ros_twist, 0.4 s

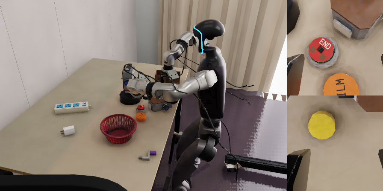R 236 -78 97, -1 -3 -100, 73 69 -3, 59. L 298 139 122, -1 -69 -72, -100 7 -5, 68. Camera -97 1120 756, 32 -80 -51, -93 -37 0

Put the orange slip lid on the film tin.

right_twist: {linear: {x: 0.001, y: 0.001, z: 0.000}, angular: {x: 0.00, y: 0.00, z: -0.01}}
right_gripper: {position: 0.060}
left_twist: {linear: {x: 0.026, y: 0.010, z: -0.042}, angular: {x: 0.65, y: -0.08, z: -0.21}}
left_gripper: {position: 0.068}
